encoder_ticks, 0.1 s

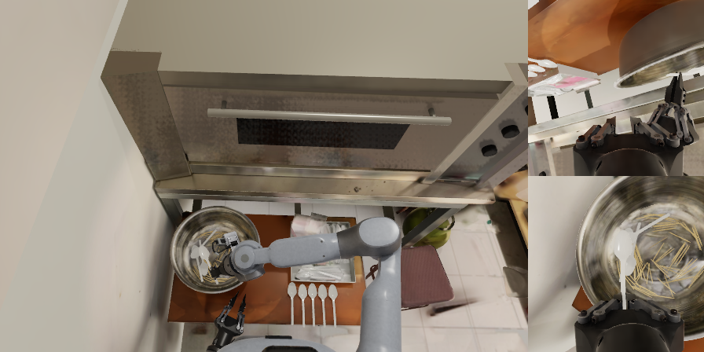R joints -151 -80 105 104 157 -15 46, 331 201 143, 6 42 -90, 45 -82 -35, 7. L joints 133 -73 -21 -138 -161 12 4, 253 100 189, 92 -32 -22, 37 90 24, 24. Camera 59 50 1316, 50 -1 -87, 1 -100 2
325,1139,3244,3235,3834,1881,2573,7,3562,1218,1812,476,216,2187,2099,24

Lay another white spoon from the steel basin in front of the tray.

323,1141,3246,3238,3833,1884,2572,0,3562,1218,1812,476,216,2187,2099,25
